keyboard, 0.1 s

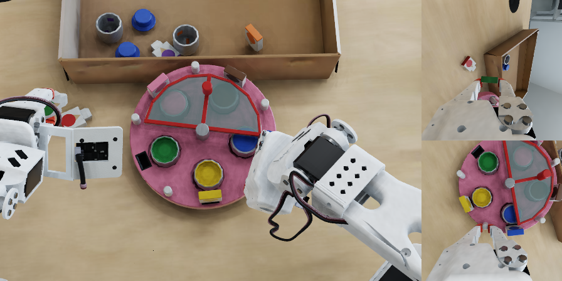R 48 656 267, -24 93 28, 32 -20 93, 8. L -150 615 315, 19 63 75, 7 -77 63, 21. Camera 700, 1 91 42, 100 -1 0

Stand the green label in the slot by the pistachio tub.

R> x8 L> d7 f2 s5 i1 e9 j7 x11
